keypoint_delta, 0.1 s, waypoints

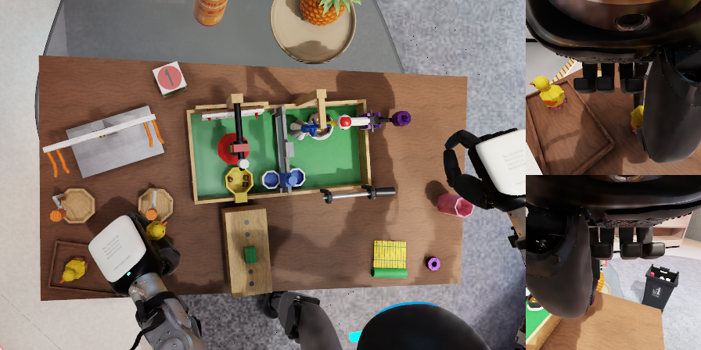R 451 710 10, -11 91 40, 22 41 -89, 0, tips -29 -88 198, -26 -104 208, -11 -72 124, 12 -75 124, 33 -86 130. L -46 824 -138, 21 97 12, -67 5 74, 31, tips 3 78 200, 4 127 207, 10 76 122, 32 81 120, 54 87 122. Camera 1016, 18 98 -5, 98 -18 0

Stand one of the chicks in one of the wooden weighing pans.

R499499500501501499501501499t500501501i500501499m500500500r500500500 L500492506516498487474503533t500500500i500500500m500500500
